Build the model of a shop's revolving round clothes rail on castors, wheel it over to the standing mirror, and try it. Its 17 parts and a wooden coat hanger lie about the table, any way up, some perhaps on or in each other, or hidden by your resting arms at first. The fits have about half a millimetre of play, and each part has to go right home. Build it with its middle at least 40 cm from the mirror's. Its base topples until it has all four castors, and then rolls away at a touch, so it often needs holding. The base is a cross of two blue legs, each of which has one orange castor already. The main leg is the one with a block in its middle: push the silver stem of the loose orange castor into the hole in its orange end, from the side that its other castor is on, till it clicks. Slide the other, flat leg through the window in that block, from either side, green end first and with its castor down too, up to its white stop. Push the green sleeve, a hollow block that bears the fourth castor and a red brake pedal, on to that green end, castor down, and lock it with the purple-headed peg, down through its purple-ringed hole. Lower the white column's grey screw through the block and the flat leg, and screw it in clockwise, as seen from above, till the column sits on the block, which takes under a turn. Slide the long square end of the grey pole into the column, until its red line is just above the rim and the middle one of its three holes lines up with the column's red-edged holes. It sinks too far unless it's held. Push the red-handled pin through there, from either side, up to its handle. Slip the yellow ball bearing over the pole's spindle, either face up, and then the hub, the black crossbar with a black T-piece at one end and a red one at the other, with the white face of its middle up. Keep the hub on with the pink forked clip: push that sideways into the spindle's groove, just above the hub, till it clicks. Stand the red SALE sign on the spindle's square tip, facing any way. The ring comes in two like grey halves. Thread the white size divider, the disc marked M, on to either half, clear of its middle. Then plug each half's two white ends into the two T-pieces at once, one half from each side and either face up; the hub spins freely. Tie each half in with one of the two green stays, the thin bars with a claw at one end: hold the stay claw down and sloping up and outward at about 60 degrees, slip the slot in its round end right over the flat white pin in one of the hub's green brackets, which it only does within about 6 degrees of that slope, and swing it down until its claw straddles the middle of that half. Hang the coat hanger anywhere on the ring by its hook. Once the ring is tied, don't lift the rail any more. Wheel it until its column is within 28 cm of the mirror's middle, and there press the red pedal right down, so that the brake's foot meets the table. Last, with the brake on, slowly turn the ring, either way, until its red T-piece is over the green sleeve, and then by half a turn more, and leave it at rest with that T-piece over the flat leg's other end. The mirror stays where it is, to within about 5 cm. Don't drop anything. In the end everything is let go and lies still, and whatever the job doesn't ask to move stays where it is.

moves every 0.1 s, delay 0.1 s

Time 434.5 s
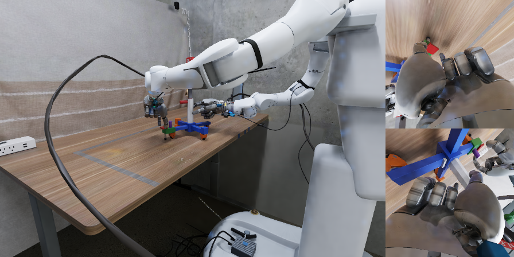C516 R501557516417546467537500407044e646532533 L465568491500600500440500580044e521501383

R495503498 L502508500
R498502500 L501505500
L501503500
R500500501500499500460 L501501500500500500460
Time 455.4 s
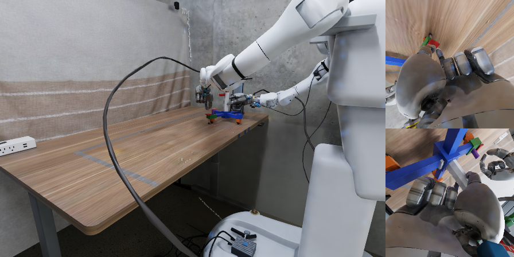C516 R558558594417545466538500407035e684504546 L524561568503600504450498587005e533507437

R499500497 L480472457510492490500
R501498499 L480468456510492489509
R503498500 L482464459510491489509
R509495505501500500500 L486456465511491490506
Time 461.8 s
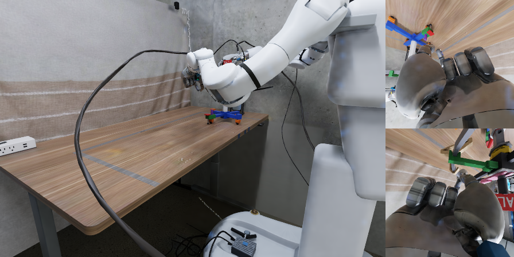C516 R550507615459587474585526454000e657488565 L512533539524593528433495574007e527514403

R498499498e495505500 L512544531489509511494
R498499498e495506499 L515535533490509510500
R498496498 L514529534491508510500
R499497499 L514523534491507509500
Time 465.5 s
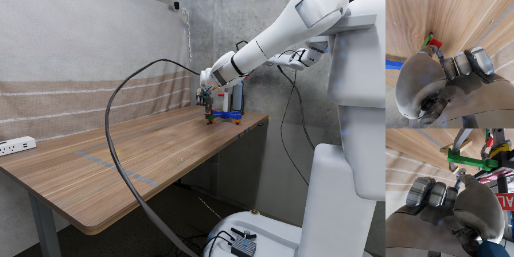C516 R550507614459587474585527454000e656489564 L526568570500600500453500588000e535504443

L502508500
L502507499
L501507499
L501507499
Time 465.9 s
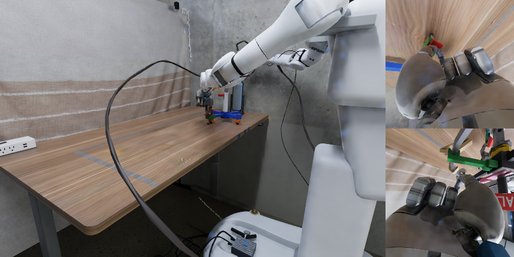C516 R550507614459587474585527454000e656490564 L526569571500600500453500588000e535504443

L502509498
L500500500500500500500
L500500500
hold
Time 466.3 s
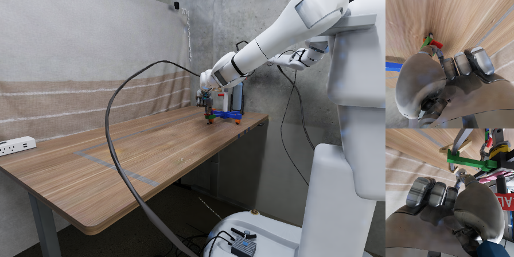C516 R550507614459587474585527454000e656490564 L525569571500600501453499588000e536504444

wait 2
R499503500
R499506499
R499506499
R500507500
R500507501
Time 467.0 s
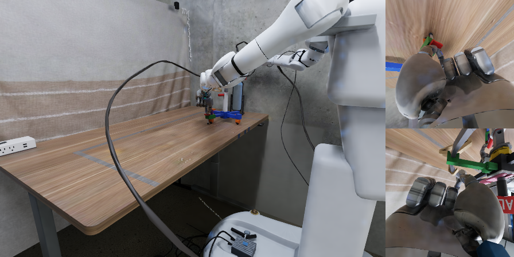C516 R549509614458587474585527454000e656490564 L525569571500600501453499588000e536504444

R500508501
R499508501
R500507501
R500505500
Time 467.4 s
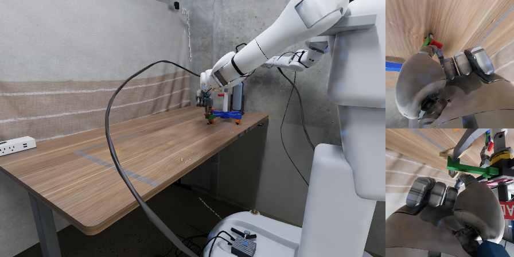C516 R549512614459587474585527454000e655491564 L525569571500600501453499588000e536504444

R500502500
R501503500
R503502501
R505502501
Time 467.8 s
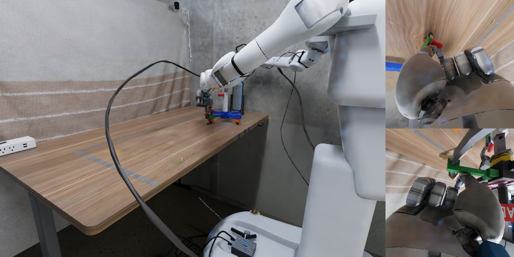C516 R549512614458587474585527454000e655492564 L525569571500600501453499588000e536504444

R507501502500501501500
R508501502500502502500
R507501501
R508502501500501501500
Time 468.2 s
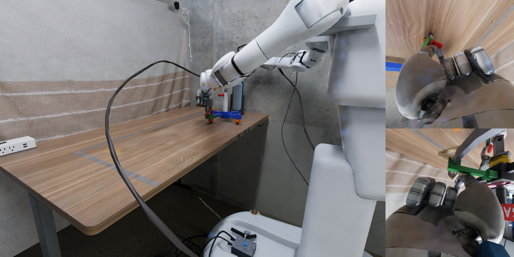C516 R551512615456586474584529453000e657492563 L525569571500600501453499588000e536504444

R508501501
R509502500500502501500
R506501500e506505496
R507503500e505506496
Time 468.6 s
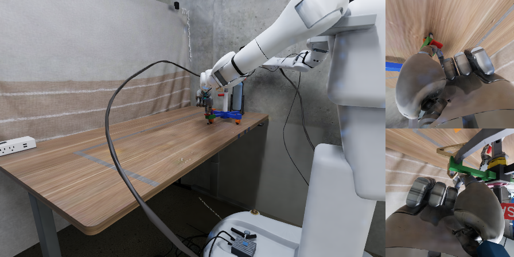C516 R554512615454585476582531452000e661492562 L525569571500600501453499588000e536504444

R507501499499501501500
R509501499500501502500
R507502500
R507502500500501500500
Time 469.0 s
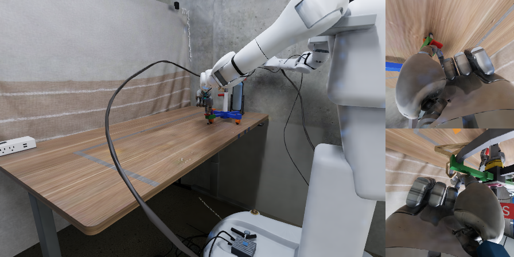C516 R556512614452584476581532451000e663494561 L525569571500600501453499588000e536504444

R507501499
R509502499500502500500
R507502499
R507502499500501500500e505506496
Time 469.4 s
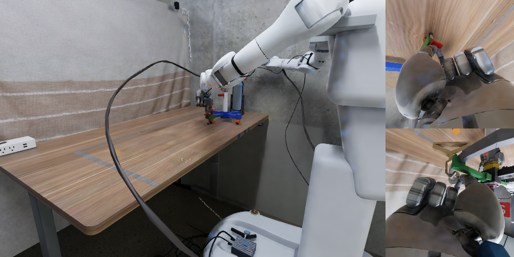C516 R558512614450583477579533449000e667494559 L526569571500600501453499588000e536504444

R507502498e505507495
R507501498499501501500
R506501499
R506501498499501501500
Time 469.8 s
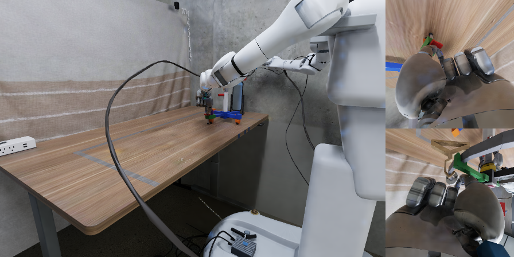C516 R561512613449583477579534448000e669496558 L526569571500600501453499588000e536504444

R507501497
R508502497500502501500
R505502498
R506502497
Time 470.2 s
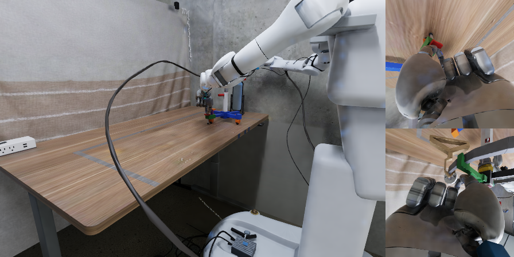C516 R563512613447582478577535447000e673497556 L526569571500600501453499588000e536504444

R506501496499501500500
R507501496
R506502497
R506501497500501501500
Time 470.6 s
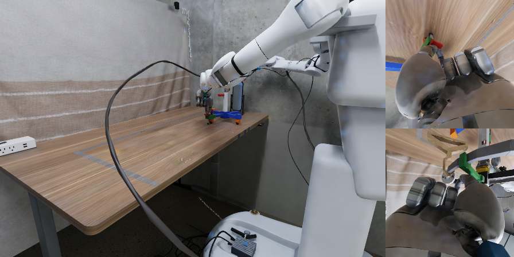C516 R565512611447582478576535446000e676498554 L526569571500600501453499588000e536504444

R506501495
R506501495499501501500
R505501497
R505501496500500501500
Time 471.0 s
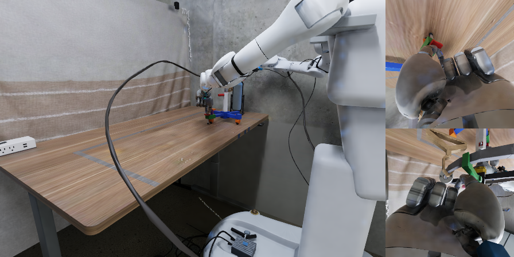C516 R567512610445581479575536445000e678500552 L526569571500600501453499588000e536504444

R506501496500501502500
R506501495
R505501496
R505501496499500501500
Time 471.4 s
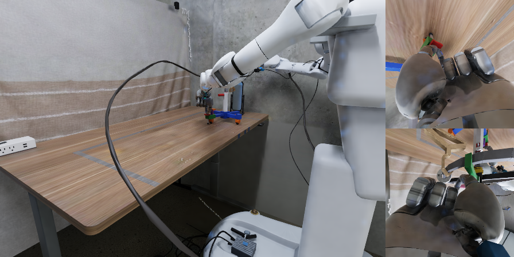C516 R569512608443580479574538444000e681502550 L526569571500600501453499588000e536504444

R505501495
R506501494500501501500
R505501495
R505501495500500502500
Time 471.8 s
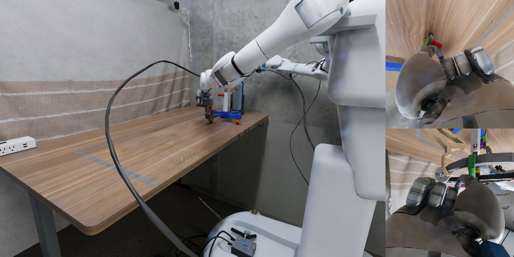C516 R571512606442579479573539444000e683503547 L526569571500600501453499588000e536504444

R505501494
R505501494499500501500
R504501495500500501500
R504501495500501502500
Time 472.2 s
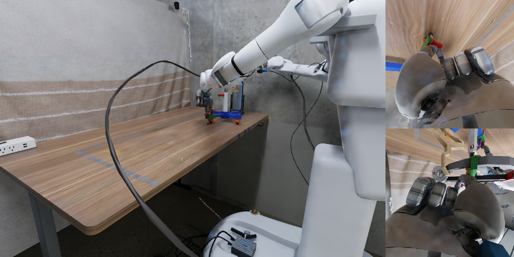C516 R573512604440578479572540444000e685505545 L526569571500600501453499588000e536504444

R504501494
R504501493500500501500
R504501494
R503501494500500502500
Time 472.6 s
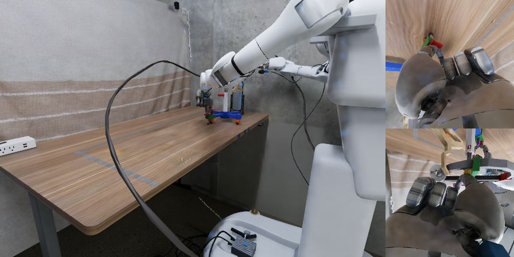C516 R574512602439576480571542443000e686507542 L526569571500600501453499588000e536504444

R503500493
R503501492501499502500
R503500493
R503500494
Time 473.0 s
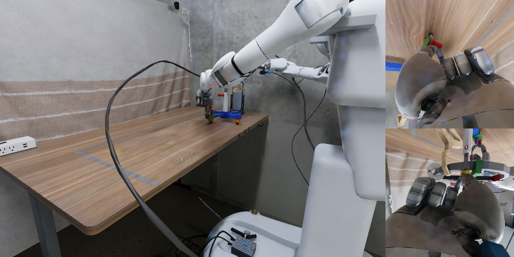C516 R575512599437575480570544444000e688508540 L526569571500600501453499588000e536504444

R503500493501500501500
R502501493502500502500
R502500493
R502500493501499501500
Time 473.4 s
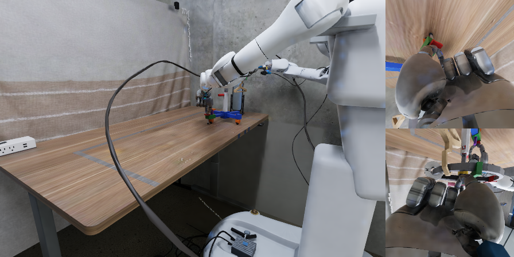C516 R576513596436574481569546445000e689510538 L526569571500600501453499588000e536504444

R502500492502499501500
R501500492502499501500
R501499492502499501500
R501500493503499501500
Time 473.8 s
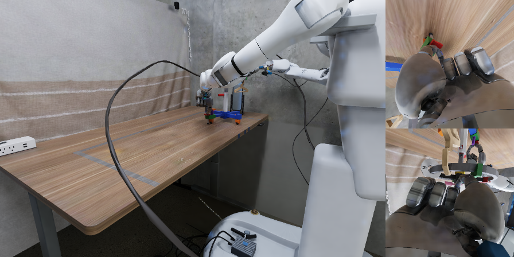C516 R577512593435574482569549447000e690511536 L526569571500600501453499588000e536504444

R501500492503498501500
R500500492503498500500
R500499493503499500500
R500499493503499500500
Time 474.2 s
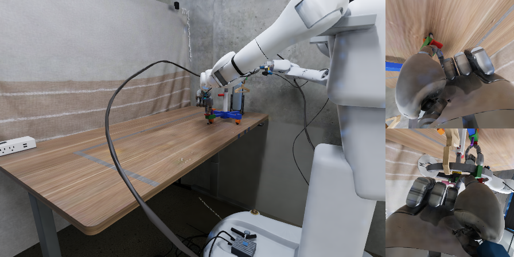C516 R577513591435574484570551451000e691512534 L526569571500600501453499588000e536504444

R499500492504498500500
R499500492504498500500
R499499493503498500500
R498498493504498500500
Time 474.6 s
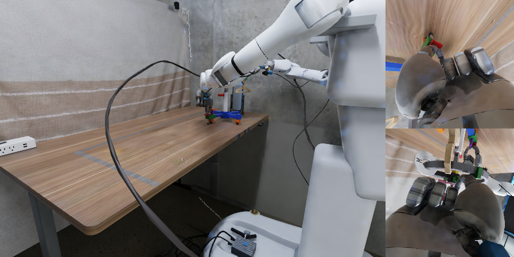C516 R577513588435575487571553455000e691513533 L526569571500600501453499588000e536504444

R498499493505498500500
R498498492505498500500
R498498494504498500500
R497498494504498499500
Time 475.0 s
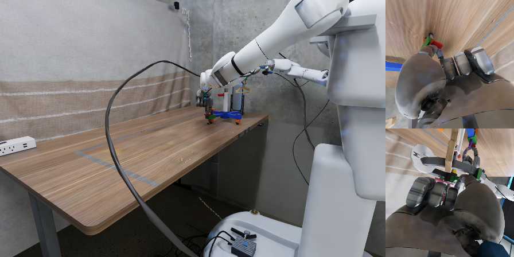C516 R576513585436576490573556460000e691513533 L526569571500600501453499588000e536504444

R497499494505498499500
R497498492506497499500
R497497494505498499500
R496498495505498499500
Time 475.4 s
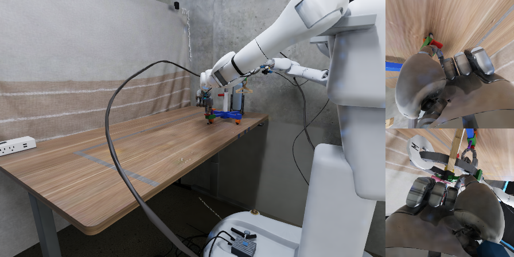C516 R575513582438578493575557466000e691513533 L526569571500600501453499588000e536504444

R496498494505498499500
R495498493505497499500
R496498494504497499500
R496498495505497499500
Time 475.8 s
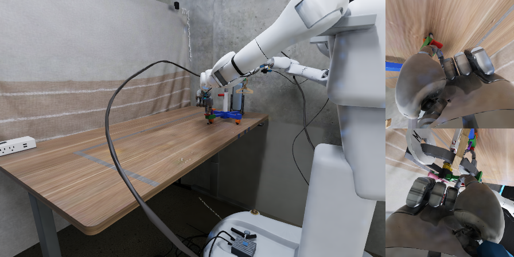C516 R574513580440580496577557472000e690513534 L526569571500600501453499588000e536504444

R495499494506497498500
R494498493506497498500
R494499493506497498500
R494500493506497498500
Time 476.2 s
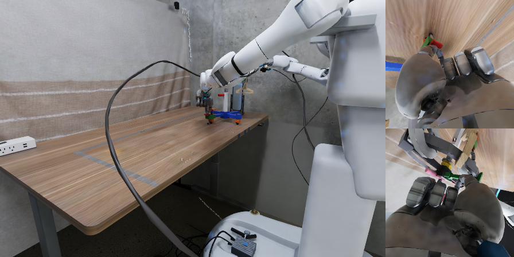C516 R572513578442581501579557479000e690513535 L526569571500600501453499588000e536504444

R496499495504497498500
R497499496503498499500
R497499497503498499500
R497499497
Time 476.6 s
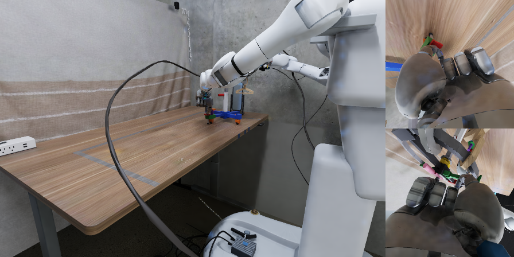C516 R571513577443582504581557484000e689512536 L526569571500600501453499588000e536504444

R498499498
hold
hold
hold
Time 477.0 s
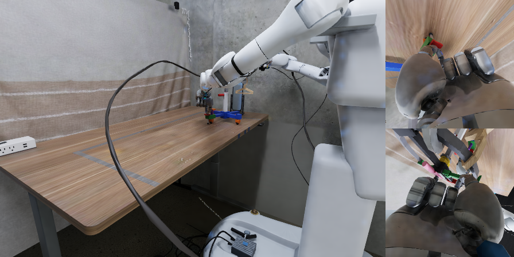C516 R571513576443582504581557486000e689512537 L526569571500600501453499588000e535504443

hold
R499499500 L499491497
R499497501 L498481495501500499500
R500492503499501500500 L493475490504498496514
R502487504 L490473486507496494506
R508483509493504502500 L485478477510493490500
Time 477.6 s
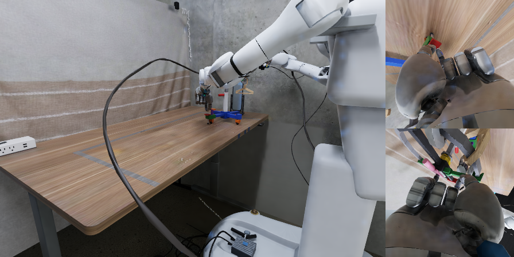C516 R570510576443582503581556485000e689511537 L524564567504600503452499588005e532506437

R514481513487507504500 L483481471512492486500
R519488524481510505500 L479483466513491484507
R522492531476511506500 L478482465514491484507
R517500539478511502500 L480479467515490484505
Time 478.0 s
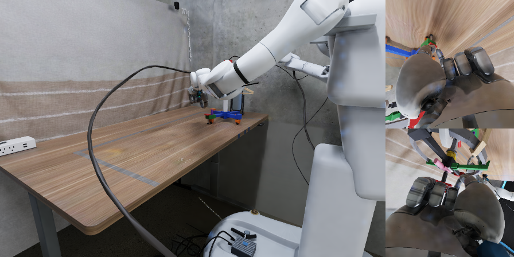C516 R576502584436576489573556462000e691509537 L517556554525594522441497580006e529514417

R510504543482509499500 L481478468515490483500
R499504542487506496500 L483477468515490483505
R492504541491504494500 L481478468515490484500
R483501538496501493500 L482477469515490484500
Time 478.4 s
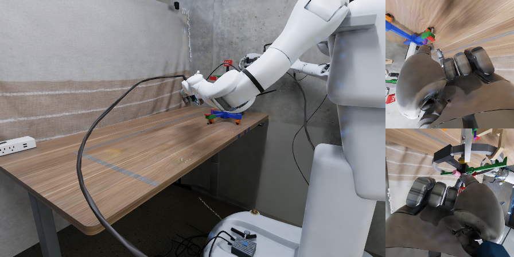C516 R578503598437575481571545445000e690505541 L511549543541581542431497572011e532520402

R477501537499500492500 L482478469514490483500
R471500531501498492500 L488486481508494490500
R468499526502496493500 L494495493503497498500
R463500521502495493500 L499495500
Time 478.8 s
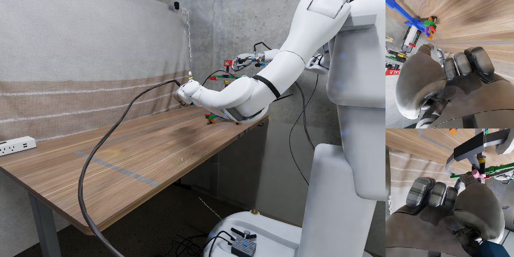C516 R569504611446581478576536446000e678495554 L506543533549566558423501564011e537524391

R460499518502495494500 L499496500
R459497510501494493500e442497522 L498496500
R456493503501493493500e437500518 L498495500
R453486493500492494500 L498495500
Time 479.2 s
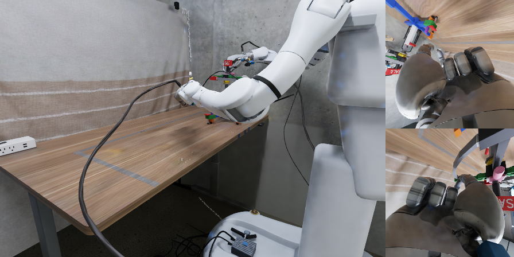C516 R555508617459588475584526452000e660488563 L506543533549565558423500564011e538524391

R456485487500491492500 L498497500
R465490484500492490500 L498498500
R470493481499493491500 L498498500
R479495484499495493500 L498498500
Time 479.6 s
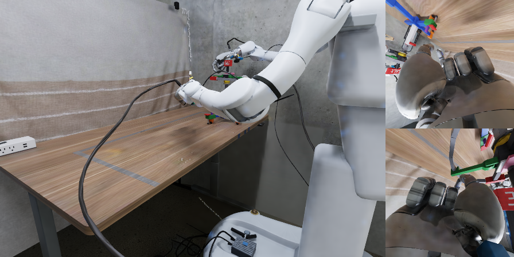C516 R541507611476593471592512462000e640485568 L506542533549565558423500564011e538524391

R485499487499496494500 L498498500
R491499492499497496500 L498498500
R494499494e498491502 L499498500
R497499497e503493502
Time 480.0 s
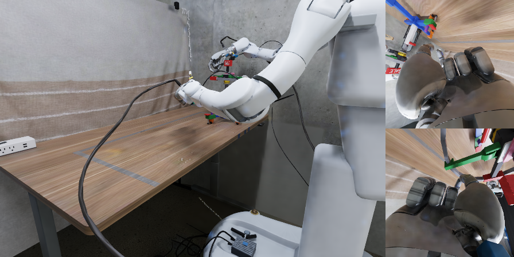C516 R536507607484593468594505467000e633482568 L506542533549565559423500564011e538524391

R502503501
hold
hold
hold
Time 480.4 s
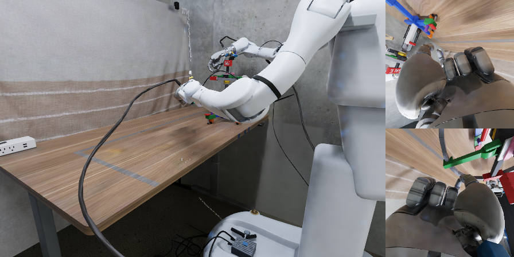C516 R536507606484594469594505467000e634481568 L506542533548565559423499564011e538524391

hold
R501503500
R501506500
R501508500
R502509500
R502509500
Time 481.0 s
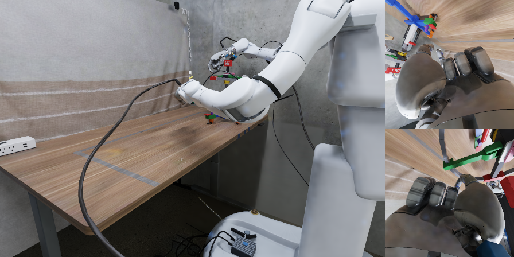C516 R536508606484594469594505467000e634481568 L506542533548565559423499564011e538524391

R503510500
R502507500e506497501
R502507500e506496501
R503508501
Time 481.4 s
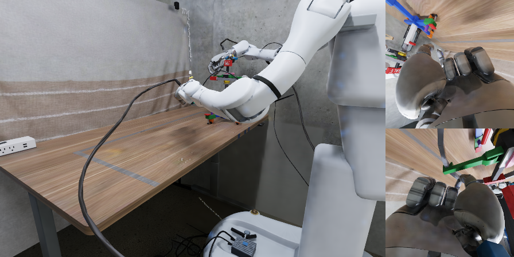C516 R536511606484593468594505467000e635482568 L506542533548565559423499564011e538524391

R502505500
R501502501
R501502501500501501500
R503502503500502502500
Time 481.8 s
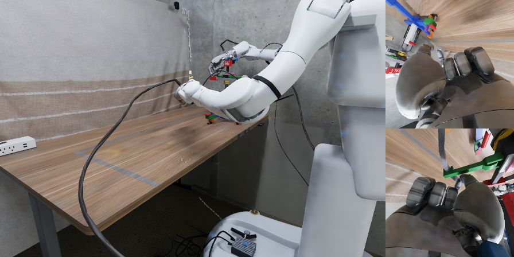C516 R537513607484594469594505467000e636481569 L506542533548565559423499564011e538524391

R505502504501502502500
R506501505500502503500
R506501505500501503500
R507501505500501503500
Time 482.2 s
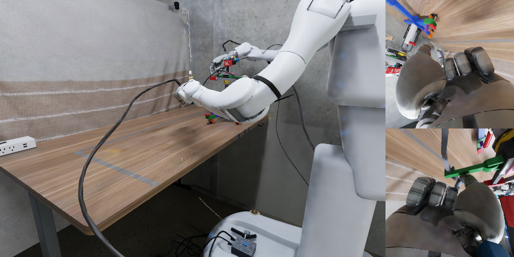C516 R538513608480593470593509465000e639482568 L506542533548565559423499564011e538524391

R505501504
R505501504500502502500
R505500504500502503500
R508501505500502503500
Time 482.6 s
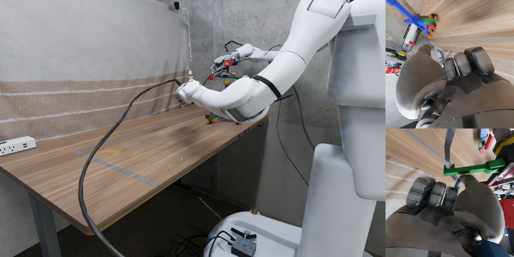C516 R540513610476592470592512463000e642483568 L506542533548565559423499564011e538524391

R507501504500502503500
R507501503500502503500
R507501503500501503500
R508502503500501503500
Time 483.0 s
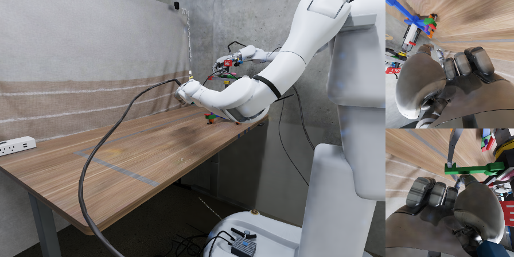C516 R543513612471591471590516461000e646484568 L506542533548565559423499564011e538524391

R507501504500502503500
R508501503500502502500
R507501502500502502500
R507501503500502503500
